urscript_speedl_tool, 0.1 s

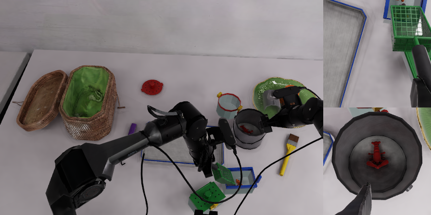R 365 811 586, -14 86 48, 96 0 28, 98. L 122 772 416, 28 96 3, 18 -2 -98, 14. Camera 957, 0 78 62, 100 0 0

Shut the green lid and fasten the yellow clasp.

speedl(in_tool([0.098, -0.063, 0.095, -0.01, -0.09, -0.02]), a=5) # right
rq_move(1) # right
speedl(in_tool([-0.047, -0.025, -0.036, 0.04, 0.39, 0.10]), a=5) # left
rq_move(255) # left
